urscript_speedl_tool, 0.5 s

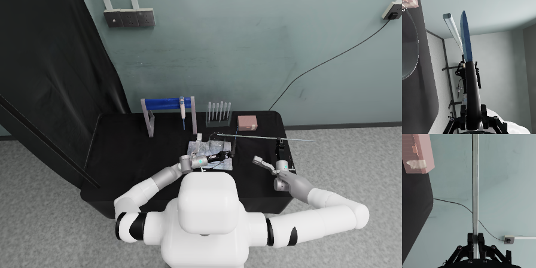R 415 1050 633, 7 0 100, 1 -100 0, 8. L 153 1040 544, 97 -2 25, 1 -99 -11, 23. Camera 1222, 0 84 54, 100 0 0

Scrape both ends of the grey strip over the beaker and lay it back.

speedl(in_tool([0.000, 0.000, 0.000, 0.00, 0.00, 0.00]), a=5) # right
rq_move(255) # right
speedl(in_tool([0.017, -0.003, -0.050, 0.00, 0.00, 0.00]), a=5) # left
rq_move(209) # left
